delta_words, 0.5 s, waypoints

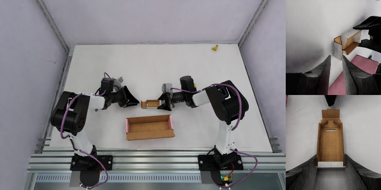R 53 928 477, -95 31 1, 1 0 100, 45. L -73 915 483, 75 55 36, 58 -81 1, 20. Camera 946, -3 87 50, 100 4 0

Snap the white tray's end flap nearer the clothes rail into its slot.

R tipaway 0 close 7 L left 2 down 9 near 2 tipleft 7 close 20
